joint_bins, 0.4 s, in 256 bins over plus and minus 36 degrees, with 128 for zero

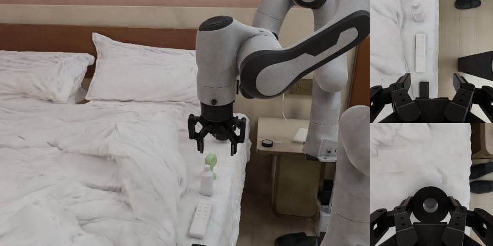R joints 0 7 3 -152 -30 155 77, 410 -329 103, -1 -21 -98, -100 3 0, 55. L joints -1 -35 12 -152 -9 115 58, 347 354 335, 0 -27 -96, -100 -1 0, 68. Camera 238 1247 734, 20 -92 -34, -98 -21 0

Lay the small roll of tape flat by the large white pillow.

129 135 126 130 121 133 134 44 128 128 128 128 128 128 128 204
